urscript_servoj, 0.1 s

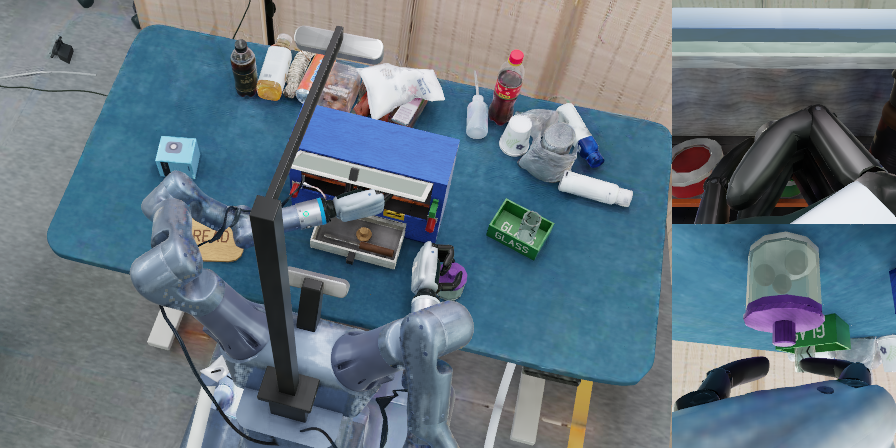R joints -49 -127 40 -103 11 -18 -264, 323 -243 97, 51 -64 -58, 78 62 1, 26, tips -2 95 117, -15 118 145, -20 78 90, -37 80 83, -54 81 72. L joints -56 -104 -12 -66 102 58 100, 465 -21 169, 97 -3 -24, -3 -100 1, 45, tips 1 91 129, 19 127 151, 19 79 82, 36 83 73, 54 83 67. Camera -562 -215 1787, 47 13 -87, 26 -96 0
servoj([-0.8484, -2.2249, 0.7025, -1.8003, 0.1844, -0.3173, -4.6084]) # right
rq_move(192) # right
set_thumb([-0.002, 0.095, 0.117]) # right
set_index([-0.015, 0.118, 0.145]) # right
set_middle([-0.020, 0.078, 0.090]) # right
set_ring([-0.037, 0.080, 0.083]) # right
set_little([-0.054, 0.081, 0.072]) # right
servoj([-0.9735, -1.8228, -0.2032, -1.1531, 1.7783, 1.0102, 1.7511]) # left
rq_move(144) # left
set_thumb([0.001, 0.091, 0.129]) # left
set_index([0.019, 0.127, 0.151]) # left
set_middle([0.019, 0.079, 0.082]) # left
set_ring([0.036, 0.083, 0.073]) # left
set_little([0.054, 0.083, 0.067]) # left

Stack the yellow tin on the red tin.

rq_move(176) # right
servoj([-0.9296, -1.7995, -0.1561, -1.0962, 1.8403, 1.0926, 1.6977]) # left
rq_move(186) # left
set_index([0.019, 0.126, 0.151]) # left
